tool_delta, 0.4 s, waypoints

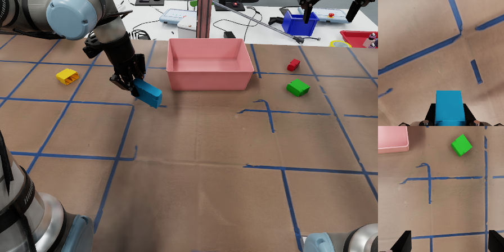R 314 229 530, 9 99 6, 99 -9 -9, 88. L -150 459 565, 25 97 -5, 45 -7 89, 31. Camera 588, 1 74 67, 100 -1 0

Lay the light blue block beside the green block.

L376532493490484467469
